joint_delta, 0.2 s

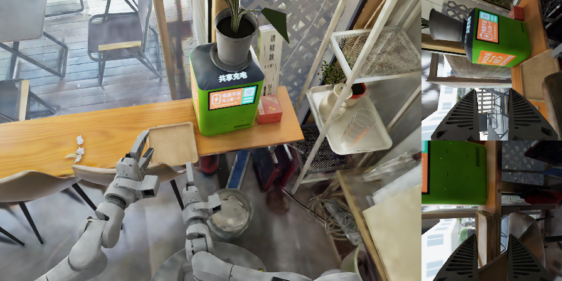R joints -48 -9 -64 -87 115 62 2, 537 7 41, 94 -1 -34, -34 0 -94, 66. L joints 57 74 25 -146 23 39 -7, 557 128 284, 88 -36 -31, -33 -1 -94, 68. Camera 47 7 1182, 47 -8 -88, -17 -99 0

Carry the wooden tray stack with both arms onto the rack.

R501500499500496501497501 L628555380522454437555501
